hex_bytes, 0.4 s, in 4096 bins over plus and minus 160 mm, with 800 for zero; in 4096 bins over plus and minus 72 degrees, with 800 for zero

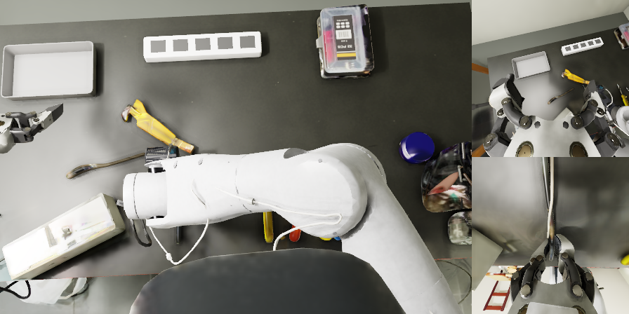R -130 954 79, 0 100 0, 100 0 9, 9. L -351 675 238, 19 58 79, 98 -4 -21, 121. Camera 969, 0 98 20, 100 0 0

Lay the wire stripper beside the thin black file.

8008008077FF7F7806D27800800800800800800000
